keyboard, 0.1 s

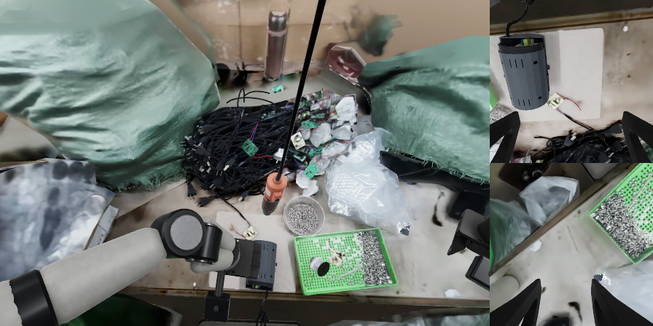R 429 556 71, -2 96 -28, -76 17 63, 43. L -46 609 74, 0 100 1, -99 -1 13, 89. Camera 788, -1 89 46, 100 2 0

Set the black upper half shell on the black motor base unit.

esc
